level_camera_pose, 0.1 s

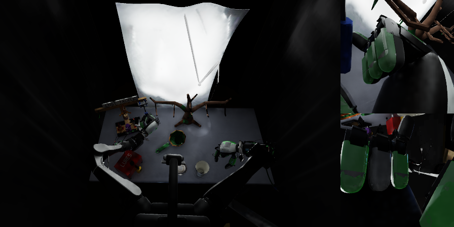R 304 1134 400, -53 48 -70, 76 -8 -64, 50, tips 37 110 70, 42 35 76, 23 75 5, 37 73 -8, 46 76 -27. L -163 1121 730, -22 39 89, 95 -13 29, 19, tips 22 -94 80, 22 -48 82, 17 -74 18, 35 -74 8, 51 -73 -3. Camera 1291, 0 83 56, 100 0 0
R576784350447548430576492436050t500500500i500500500m500500500r500500500l500500500 L459780433478539589595487529019t500500500i500500500m500500500r500500500l500500500

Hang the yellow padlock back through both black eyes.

R576784350447548430576492436056 L459781432478540589595487529044
